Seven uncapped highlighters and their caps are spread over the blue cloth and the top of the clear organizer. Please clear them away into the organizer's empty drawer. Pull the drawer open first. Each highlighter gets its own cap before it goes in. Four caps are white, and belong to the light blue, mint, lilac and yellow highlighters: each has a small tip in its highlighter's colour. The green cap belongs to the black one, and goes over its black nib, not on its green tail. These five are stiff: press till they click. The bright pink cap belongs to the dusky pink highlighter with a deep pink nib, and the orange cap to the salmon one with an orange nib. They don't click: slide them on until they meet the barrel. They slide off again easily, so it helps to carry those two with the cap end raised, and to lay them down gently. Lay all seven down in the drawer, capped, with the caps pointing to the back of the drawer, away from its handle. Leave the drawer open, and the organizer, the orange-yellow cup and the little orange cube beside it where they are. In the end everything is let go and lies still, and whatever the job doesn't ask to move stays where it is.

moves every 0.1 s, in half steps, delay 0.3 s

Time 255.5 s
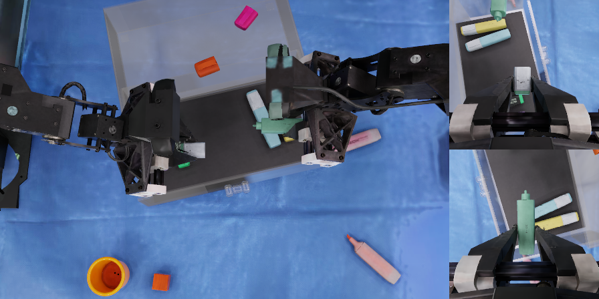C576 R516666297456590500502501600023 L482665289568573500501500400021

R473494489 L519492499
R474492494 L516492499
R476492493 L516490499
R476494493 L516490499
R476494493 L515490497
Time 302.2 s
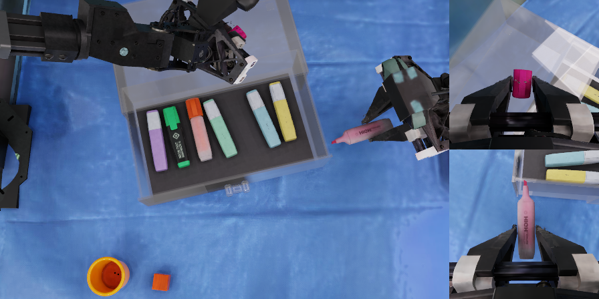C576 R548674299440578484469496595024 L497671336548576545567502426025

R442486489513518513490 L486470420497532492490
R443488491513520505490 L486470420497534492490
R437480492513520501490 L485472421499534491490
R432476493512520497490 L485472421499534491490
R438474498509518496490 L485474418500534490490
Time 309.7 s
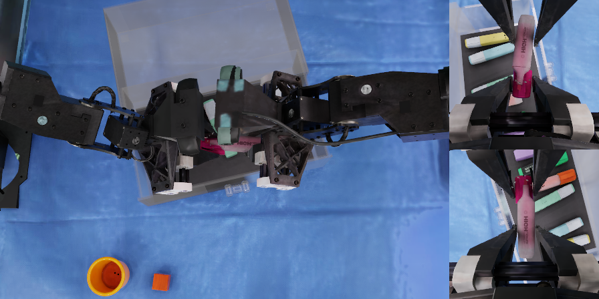C576 R503664291455589502505500600024 L490667290570571504505501400025

R527502496498500497490 L478498500
R529508497 L474502501500500500490
R529512497498500494490 L470506499
R530516499 L470504501
R529518497 L471504500
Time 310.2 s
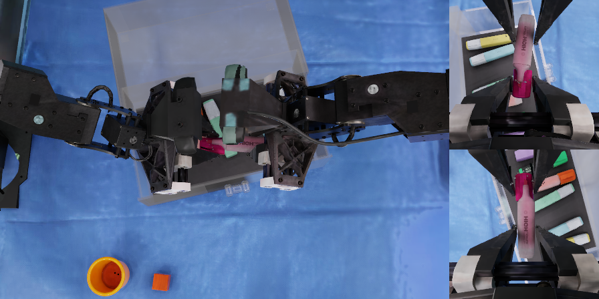C576 R504662290454589502506501600024 L490665290571570504505501400025

R523516499 L474508501
R519514499 L479510502
R516510499 L481510501
R513508498 L481514501
R513508498 L482512502
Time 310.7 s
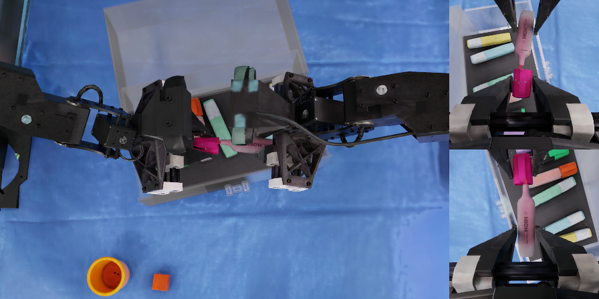C576 R507664290455589502506501600024 L488664290572569504505501400025

R513508498 L482514502
R509506499 L485512503
R504500499 L489510502
L494506502
L497504499
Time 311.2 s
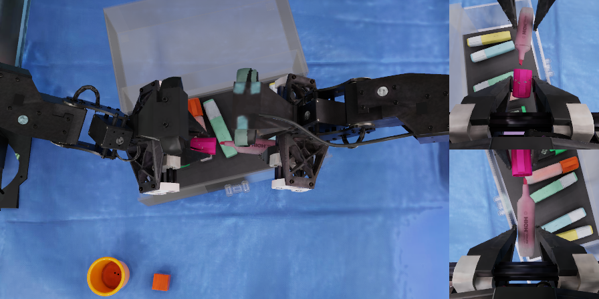C576 R508665290456590502506501600024 L486664290571570504505501400025

hold
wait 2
R497498499501498487490 L502498503501500504490
R496498501499496474490 L502496506503502512490
R491498501498496479490 L507490507501500516490
R491500501498498489490 L512484507497500517490
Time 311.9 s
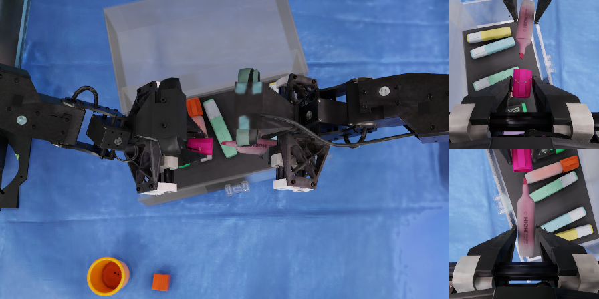C576 R509665290458591502505501600024 L485666290570571504504502400025

R492500506 L512488507495498511490
R490500507 L510494508496496505490
R490500507 L510498508
R489500505 L510496508
R492500506 L510498508
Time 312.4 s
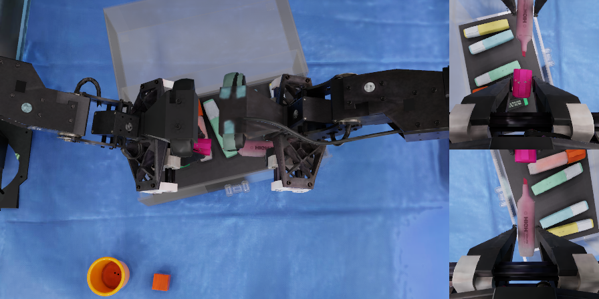C576 R509665289467594500502501600024 L485664290562578503501502400025

R496500505 L510498508
R498502504 L507498507
L506496505
L503498505
hold
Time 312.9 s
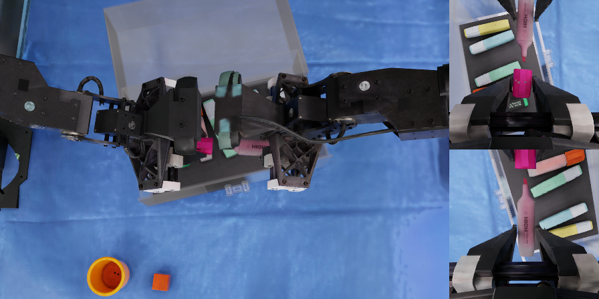C576 R508665290467594500503501600024 L486664290562578503502503400025

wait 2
R499500503499502503490 L502502499501500497490
R496500505 L504502499
R499500506 L502502499
L499504498
R500500500 L501504497
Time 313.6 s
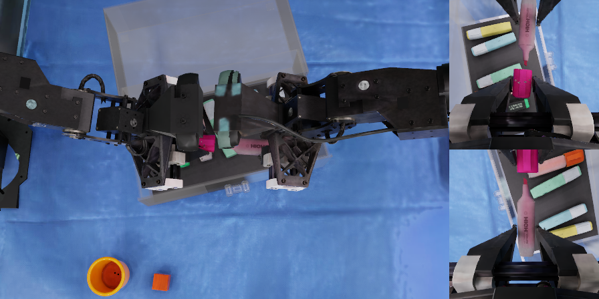C576 R507665290466594500503501600024 L487664291563577504502503400025

R497500499 L501504497
R494502499 L505502497
R492500498 L508502497
R490500500 L512500497
R493500500 L509498496
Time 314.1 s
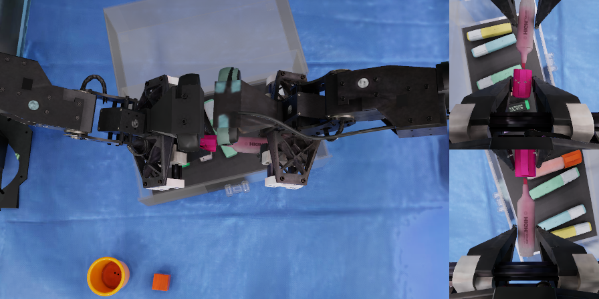C576 R507665291465594500504501600024 L487664291563577504502503400025

R493496500 L505498497
R497496499
hold
hold
R500498500 L502498499
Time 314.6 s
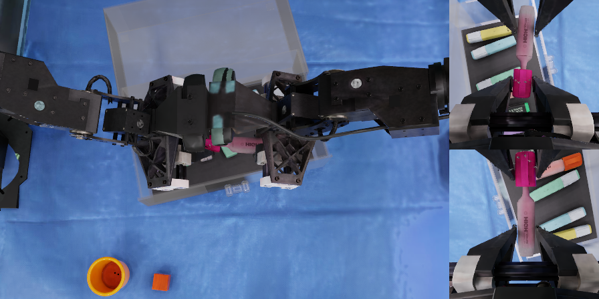C576 R506665291466594500504501600024 L488664291563577504502503400025

R503500501
R506498501 L499500498
R507498500 L496500498
R513498498 L492498498
R519500499 L486498497
R525498498 L479500497
R522498500 L479498497
R516500499 L486498497
R513500498 L491498497
R512498499 L491500497
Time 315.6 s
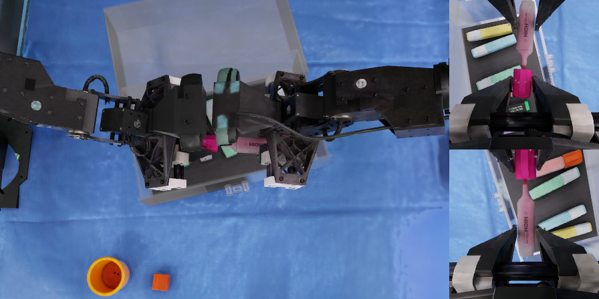C576 R508665291466594500504501600024 L487664291563577504503503400025

R509498499 L491500497
R509498499 L491500497
R507500500 L493500497
R506502498 L496500498
hold
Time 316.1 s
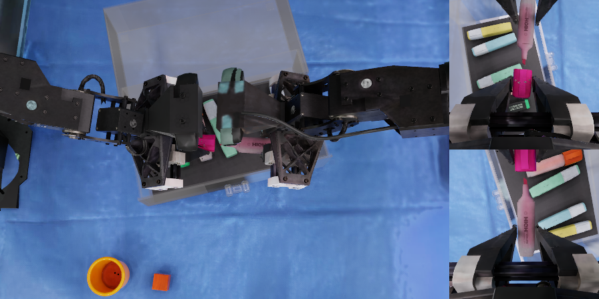C576 R509665290466594500504501600024 L486664291563577504503503400025

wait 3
R494500502 L504502499
R488498501 L512500499
R487498499 L513500498
R486500500 L516500499
R486502500 L516500499
R484502501 L516500499
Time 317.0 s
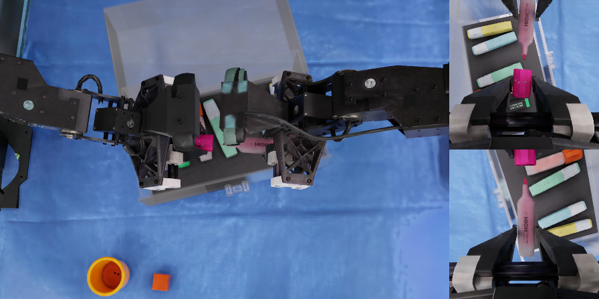C576 R509664290465594500504501600024 L486664291563577504503503400025

R481500501 L519502499
R483502500 L518500498
R486502500 L513500498
R488502501 L512496499
R488500501 L512496499
